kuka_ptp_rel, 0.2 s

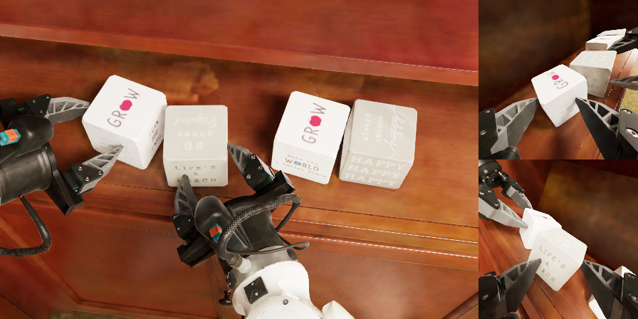R joints -93 -94 60 -97 -33 23 2, 497 70 42, 91 33 -26, 41 -80 43, 69. L joints 73 -62 -89 -78 2 8 -62, 549 198 52, 57 -69 -45, -82 -54 -22, 65. Camera 172 52 681, 47 -3 -88, -6 -100 0

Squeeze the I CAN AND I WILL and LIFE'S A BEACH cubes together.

R: PTP_REL {A1 0.82, A2 -0.35, A3 -1.29, A4 0.93, A5 0.72, A6 2.30, A7 -3.15}
R: GRIP(68.9)
L: PTP_REL {A1 0.92, A2 -0.85, A3 -1.10, A4 0.18, A5 -0.66, A6 -1.78, A7 0.61}
L: GRIP(64.3)
